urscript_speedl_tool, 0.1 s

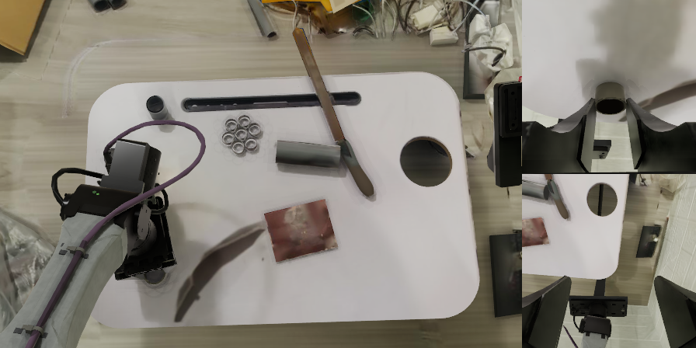R 296 629 191, -6 88 46, 99 0 13, 87. L -161 904 96, 0 100 1, 97 0 24, 32. Camera 930, 0 97 26, 100 0 0

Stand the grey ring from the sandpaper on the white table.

speedl(in_tool([0.000, 0.000, 0.000, 0.00, 0.00, 0.00]), a=5) # right
rq_move(0) # right
speedl(in_tool([-0.004, -0.001, 0.002, 0.00, 0.00, 0.00]), a=5) # left
rq_move(198) # left
